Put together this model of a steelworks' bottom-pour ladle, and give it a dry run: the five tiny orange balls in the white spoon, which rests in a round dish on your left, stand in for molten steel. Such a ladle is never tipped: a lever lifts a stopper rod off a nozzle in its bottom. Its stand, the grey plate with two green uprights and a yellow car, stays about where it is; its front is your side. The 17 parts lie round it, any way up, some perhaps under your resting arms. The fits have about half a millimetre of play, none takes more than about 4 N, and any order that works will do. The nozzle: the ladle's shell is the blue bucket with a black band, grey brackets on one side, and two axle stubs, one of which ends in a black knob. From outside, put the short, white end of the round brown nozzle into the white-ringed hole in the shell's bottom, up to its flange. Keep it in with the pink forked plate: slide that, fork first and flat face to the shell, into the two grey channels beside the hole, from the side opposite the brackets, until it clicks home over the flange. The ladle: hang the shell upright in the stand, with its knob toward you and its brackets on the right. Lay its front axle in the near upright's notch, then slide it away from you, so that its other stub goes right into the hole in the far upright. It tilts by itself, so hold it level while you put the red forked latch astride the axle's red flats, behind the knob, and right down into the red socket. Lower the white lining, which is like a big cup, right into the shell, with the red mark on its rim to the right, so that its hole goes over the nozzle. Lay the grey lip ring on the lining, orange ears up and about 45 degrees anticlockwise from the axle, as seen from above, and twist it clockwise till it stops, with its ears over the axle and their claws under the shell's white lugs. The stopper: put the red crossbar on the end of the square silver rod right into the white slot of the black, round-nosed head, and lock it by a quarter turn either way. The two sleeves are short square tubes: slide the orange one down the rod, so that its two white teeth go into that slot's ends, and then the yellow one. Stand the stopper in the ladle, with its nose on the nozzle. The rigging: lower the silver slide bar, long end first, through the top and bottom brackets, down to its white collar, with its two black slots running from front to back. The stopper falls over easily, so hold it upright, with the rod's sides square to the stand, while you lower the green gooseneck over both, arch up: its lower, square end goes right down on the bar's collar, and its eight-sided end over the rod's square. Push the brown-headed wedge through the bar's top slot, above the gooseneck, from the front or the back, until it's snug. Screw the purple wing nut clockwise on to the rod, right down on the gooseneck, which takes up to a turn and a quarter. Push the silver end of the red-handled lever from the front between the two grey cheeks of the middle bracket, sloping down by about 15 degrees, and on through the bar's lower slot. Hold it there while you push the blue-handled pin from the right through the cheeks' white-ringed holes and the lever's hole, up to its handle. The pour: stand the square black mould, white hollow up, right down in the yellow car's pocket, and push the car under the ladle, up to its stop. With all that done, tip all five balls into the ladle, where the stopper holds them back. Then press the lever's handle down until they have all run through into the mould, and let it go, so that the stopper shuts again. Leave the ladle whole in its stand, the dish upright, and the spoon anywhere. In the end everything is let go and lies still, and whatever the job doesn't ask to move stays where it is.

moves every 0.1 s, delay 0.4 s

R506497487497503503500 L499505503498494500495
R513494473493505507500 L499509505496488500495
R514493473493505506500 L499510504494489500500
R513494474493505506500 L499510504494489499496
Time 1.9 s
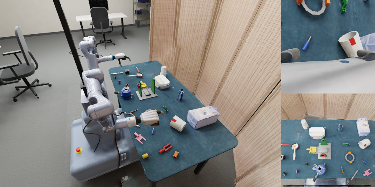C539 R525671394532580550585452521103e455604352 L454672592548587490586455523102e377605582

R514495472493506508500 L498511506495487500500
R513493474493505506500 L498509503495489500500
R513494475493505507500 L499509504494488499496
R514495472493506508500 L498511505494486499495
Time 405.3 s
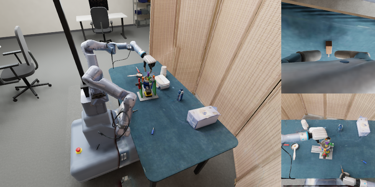C539 R475706443548582532446499584024e486628394 L514649508490596472559483421054e428616569

L500500500
L500500500
hold
hold
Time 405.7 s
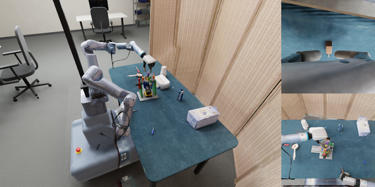C539 R475706443548582532446499584024e486628394 L513648508491596472559483421054e428617570

hold
hold
R502501501496501505500 L504496501
R504503502493501511500 L509493502
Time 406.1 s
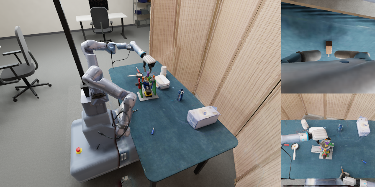C539 R475706443548582532446499584024e486627394 L513648508490596472559483421054e428616570

R506503502492500511500 L508484501
R505503502493499508500 L504479499
R504502501495500507500 L502479498
R503502500497500504500 L501487498
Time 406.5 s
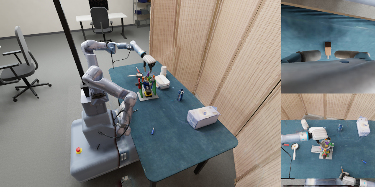C539 R475706444543586528446499584024e487626395 L514648508490596473559483421054e428615570

R503502501495500506500 L501494499
R504504502492500511500
R507505502493500510500
R507507501494499507500
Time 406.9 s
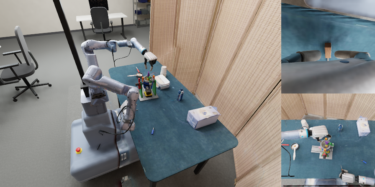C539 R477707445531593521446499584024e491620401 L516641508490596472559483421054e430611569

R504506501496499505500
R502505501
R501507500
R501508500
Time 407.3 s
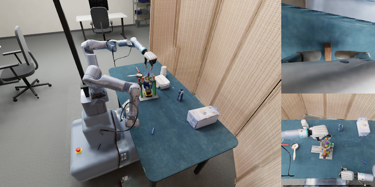C539 R478709446518598512446500584024e492618405 L516640508490596473559483421054e431611569

R501505500
hold
R500501501500501500489
R500502501500501500489
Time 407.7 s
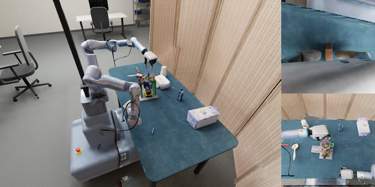C539 R479711446515598510446500584024e492619407 L516640508490596472559483421054e431611569

R500502501500500500491
R501501500500500500494
hold
hold
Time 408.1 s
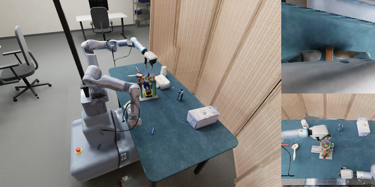C539 R479712446515598509446500584022e492620407 L516640508490596472559483421054e431611569

hold
hold
R500500500500500500490
R500500500500500500490
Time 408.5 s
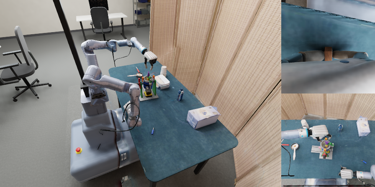C539 R479713446515598509446500584013e492620407 L516640508490596472559483421054e431611569

R500500500500500500494
R500500500500500500494
R500500500500500500494
hold
hold
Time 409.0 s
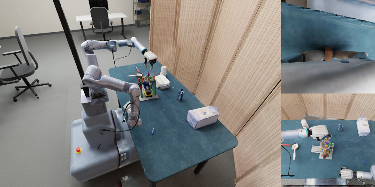C539 R479713446515598509446500584012e492619407 L516640508490596472559483421054e430611570

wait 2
R500491500 L498505514503495499500
R500483501 L497510528505491498500
R501480501 L497514536507489498500
R503477506500501500494 L496515535507488499494
R506473512500503499494 L495515534507489499494
R508472515500504499494 L495516534507489499500
R509473517500504500494 L495517533507489499500
R510473519501504500494 L494519533507489498500
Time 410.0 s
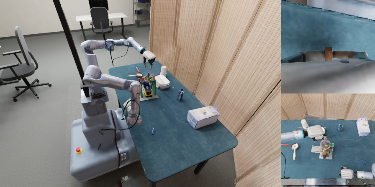C539 R480706447515598509447500585012e493614408 L514643518495597477568487428054e422611575

R510472520501505499494 L494519533507489499500
R506483512500503499494 L496512520505493500500e488488506
R506483512500503500494 L496512520505494499492e489487505
R508478515500504500494 L494516525506492499492
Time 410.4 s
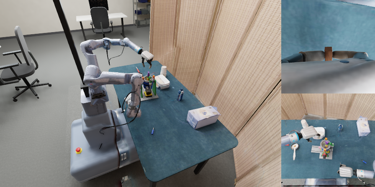C539 R482695453515598509451500587012e495603413 L512650531499599486578492438054e412609580

R511473520501504499494 L492520532507489500500
R506483513 L495513520505493499500
R506483513501503500494 L495513521505494499496
R508479516500504500494e494475504 L494517525506492500500
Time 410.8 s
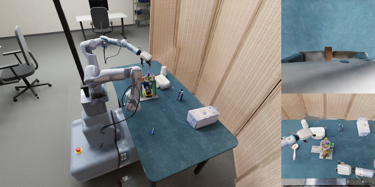C539 R485687459516598508456500590012e495594417 L510655541501600494585496447049e406605582

R511473521501504499494 L492521532508490500500
R507483513 L496512520506494499500
R508484513500503500494 L496512519505494499500
R510480517500504500494 L494516524506492499500
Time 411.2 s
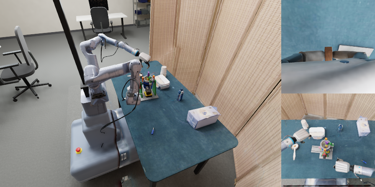C539 R488679466516598508460499592012e493585420 L507662551501600500591499458044e403600583

R512474522501504499494 L492520530507490500500
R507484514 L495513518504493500500
R509486514500502500494 L495513517503493499493
R511484517500503501494 L494517524505491499493
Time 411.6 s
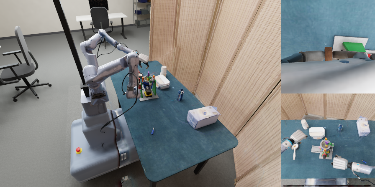C539 R491671472516598508465498594012e490576423 L505668561501600510595502468043e405591583

R515478522501503499494 L492522528506490500500
R510486514 L495513517504493500500
R510494507 L495513518504493500500
R511500504 L494518523506492499500
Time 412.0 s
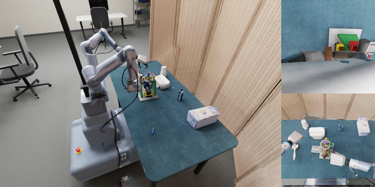C539 R495663479515599507469498595012e485569426 L503674570500598518598504479037e408589582

R513499506 L491523528506490500500
R508500504 L494515518503493500500
R503500501 L494515519504493500500
L493519525506491499500
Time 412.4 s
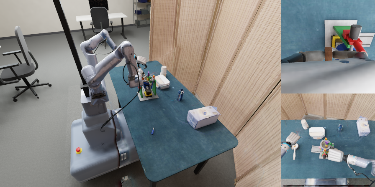C539 R499659484516598508471497596012e482565428 L500680580498597526599504491035e410592582

L490524529506490500500
L493515518504494500500e507512496
L493515518504493500500e508513495
L494518524507492499500
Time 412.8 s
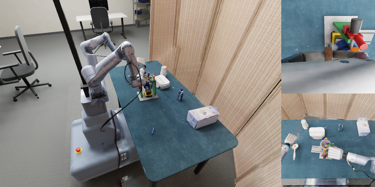C539 R502659486517598508471497596012e483565428 L498688590495594533600504504035e412599581

L492521526506491500500
L493515518504493500500
L495512515504494500500
L495513515504495500500
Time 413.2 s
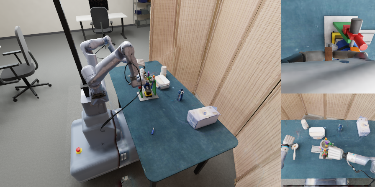C539 R502659486517598508471498596012e483565428 L495694598492592538599503514035e414605580

L494512513503495500500
L495509511503496500500
L496508509502497500500
L496507508502498500500
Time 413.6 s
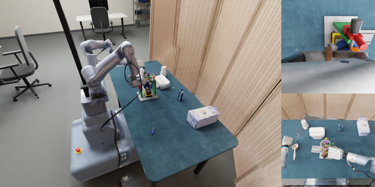C539 R502659486517598508471498596012e483565428 L493700606488589544597502523035e416613577

L496506506502498500500
L497506505
L497505506501498500500
L497505506502497501500
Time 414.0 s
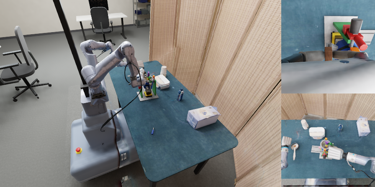C539 R502659486517598508471498596012e483565428 L492703610486588546596500528035e417617575

L497505503
hold
hold
hold
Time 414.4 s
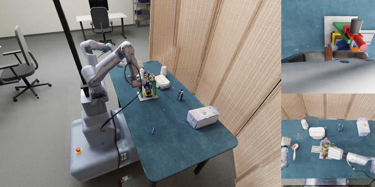C539 R502659486517598508471498596012e483565428 L491705613485587547595500531035e417620574

hold
R501499501500502501494
R502499502499503503494
R503499502
R504498501
R503499501
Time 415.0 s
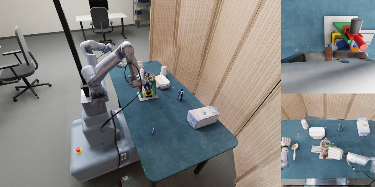C539 R502659486516598507471498596012e482565428 L490706613484586548595500532035e417621574

R503499501
R503500501
R503500501
R502500501
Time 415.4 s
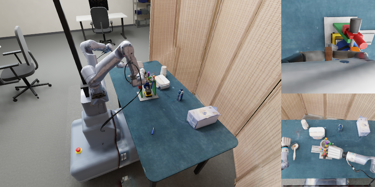C539 R502659486514599506474498596012e482565429 L491706613484586548595500532035e417621574

R502500501
R502500501
R502501501
R502501501
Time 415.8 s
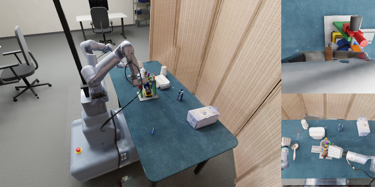C539 R504658486514599506474498596012e482565429 L491706613484586548595500532035e417621574

R502500501
R502500501
R502500501
R503500501
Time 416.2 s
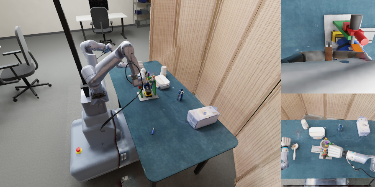C539 R504659486514599506474498596012e482565429 L491706613484586548595500532035e417621574

R505500502
R506501502
R506501502
R506501502
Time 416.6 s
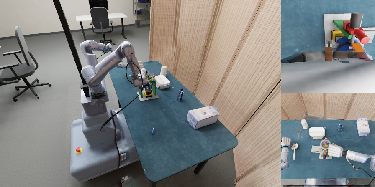C539 R505659487514599506474498596012e482566429 L491706613484586548595500532035e417621574

R506500502
R506500502
R506500502
R505500502
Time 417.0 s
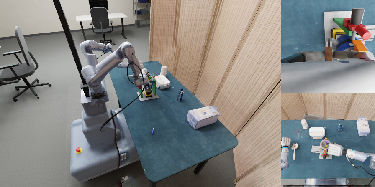C539 R508659487514599506474498596012e483566429 L491706613484586548595500532035e417621574

R504500502
R500500500
R500500500
hold
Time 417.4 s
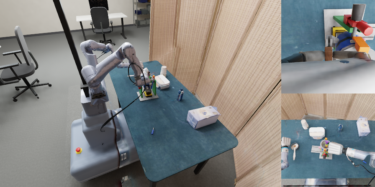C539 R510659488514599506473498596012e483567429 L491706613484586548595500532035e417621574

hold
hold
hold
R502500501501499500494
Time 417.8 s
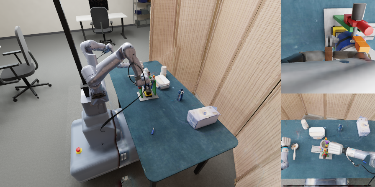C539 R510659488514599506473498596012e484568430 L491706613484586548595500532035e417621574

R502500501
R502500500
R500500500
hold
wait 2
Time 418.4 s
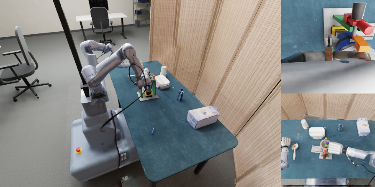C539 R510659488514599507473497596012e484568429 L491706613484586548595500532035e417621574

hold
R501500500
R502500500
R502500501
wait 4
R500500499500500500514
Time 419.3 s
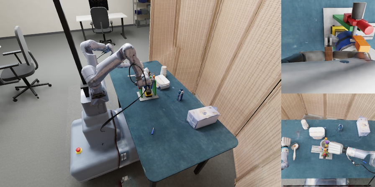C539 R510659488514599507472497596012e484568429 L491706613484586548595500532035e417621574

R500499499500500500508
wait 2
R500499499500500500512
R500499499500500500512
R499500499500500500507
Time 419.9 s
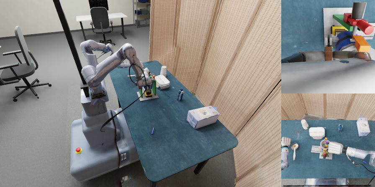C539 R510659488514599507472497596012e484568429 L491706613484586548595500532034e417621574

hold
hold
hold
R499492499 L500506504499501499500
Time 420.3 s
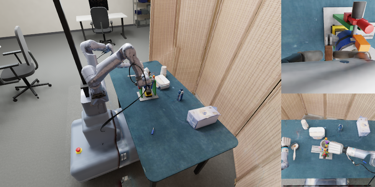C539 R511659488514599507473497596018e484568429 L491706613484586548595500532034e417621574

R498483499 L499512507
R498477494501502503505 L496514508
R498477489503505505505 L498512505
R503490482505509508510 L498510504
R504502479506511511509 L498509504
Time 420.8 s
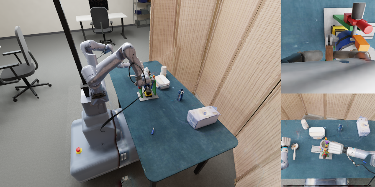C539 R510657488514599507473497596018e483567428 L491707614485587547595499532034e417622573

R506510477506512513511 L499506502
R506509479507512513509 L499502501
R506512482507512513511 L500502499500500501485
R506514484506512514509 L500502499500500501485
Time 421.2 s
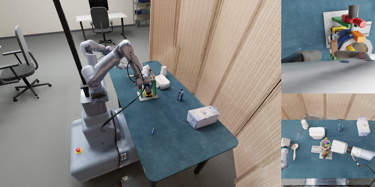C539 R510651482505599511482490598024e482563423 L490711617485587547595499532034e417626571

R505518488505512514512 L500502499499500500489
R505521491505512513510 L501501500499500500495
R504526495504512514512 L501501500500500500487
R505529498503512514510 L500501499500500500490
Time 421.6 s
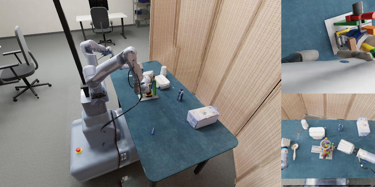C539 R513655474489597520503480598035e487570417 L489712617485587548595499532022e417627571

R504533501502512514511 L500500499500500500493
R503536502502512515508 L501500499500500500493
R501522502501507509505 L500500500500500500493
R501522503500507507500
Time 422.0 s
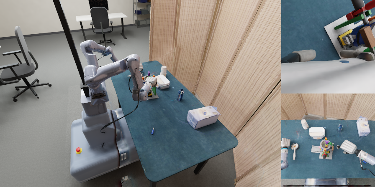C539 R515664470474592529524477594047e491579414 L489713617485587547595499532013e417627571

R502529506501510511500
R500527503501507510500e503519497
R502525503501507508500e502519496
R502531506501509510500
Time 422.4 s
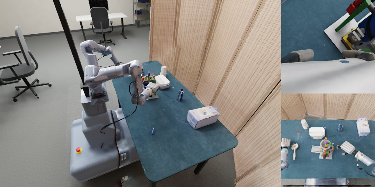C539 R517676471464586535540481590053e494588414 L489713617485587547595499532013e417627571

R499529505500508510500
R500527505500508509500
R501531506500509510500
R499530505499508509500
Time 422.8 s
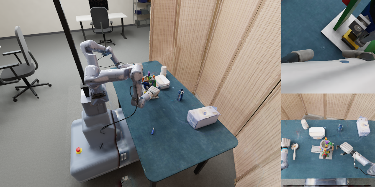C539 R518687472457580541553486584053e495596414 L489713617485587547595499532013e417627571

R499524508500506506500
R499519512501505505500
R497516512500504505500
R498512509500503503500
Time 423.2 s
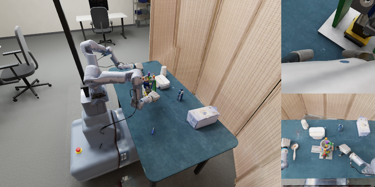C539 R517699474451574545564495577053e495604416 L489713617485587547595499532013e417627571

R498508509
R497506509
R497504509
R497503508
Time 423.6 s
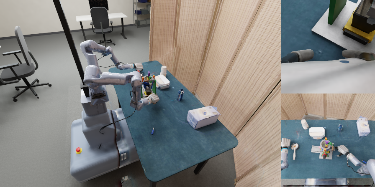C539 R517706478449571548569499573053e494610418 L489713617485587547595499532013e417627571

R498503508
R498503508
R498502507
R498501504
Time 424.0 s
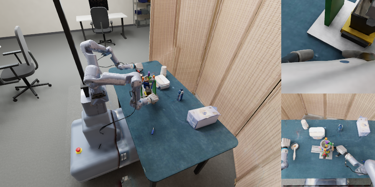C539 R516709481449571549569500572053e493612420 L489713617485587547595499532013e417627571

R499501502
hold
hold
R498500504
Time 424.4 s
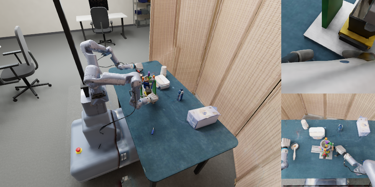C539 R516709483449571549569500572053e493613422 L489713617485587547595499532013e417627571

R497500507
R497500506
R497501505
R498501505
R497500506
R498500506
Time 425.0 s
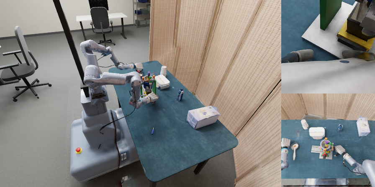C539 R515709485449571549569499572053e493613422 L489713617485587547595499532013e417627571

R497501507
R497501507
R498500507
R496500508
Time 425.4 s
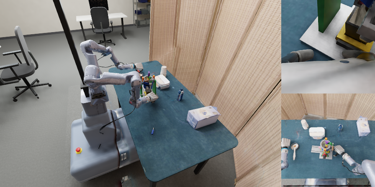C539 R515710486449571549569500572053e493613423 L489713617485587547595499532013e417627571

R495500509
R495500510
R494500510
R494500509
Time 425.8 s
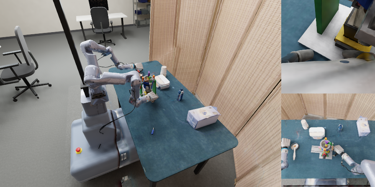C539 R515710488450571549570500572053e492614425 L489713617485587547595499532013e417627571

R494500508
R494500507
R495500506
R495500505
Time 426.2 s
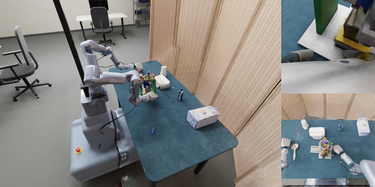C539 R514710490450571549570500571053e492614426 L489713617485587547595499532013e417627571

R495500504
R495500504
R495500504
R495500504
